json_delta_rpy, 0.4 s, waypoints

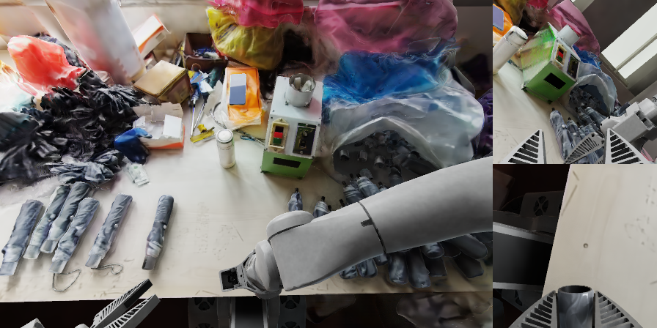R 265 -9 103, -3 11 -99, 98 21 -1, 34. L 232 216 259, 65 -74 -18, -42 -54 73, 59. Camera 242 16 798, 48 -2 -88, -2 -100 1

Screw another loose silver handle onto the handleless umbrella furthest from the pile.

{"right": {"position": {"x": 21.8, "y": 7.8, "z": 50.0}, "rotation": {"roll": 5.7, "pitch": 2.4, "yaw": -8.2}, "grip": 0.00}, "left": {"position": {"x": 19.5, "y": -9.5, "z": -2.2}, "rotation": {"roll": -0.1, "pitch": -3.8, "yaw": 3.0}, "grip": 0.50}}
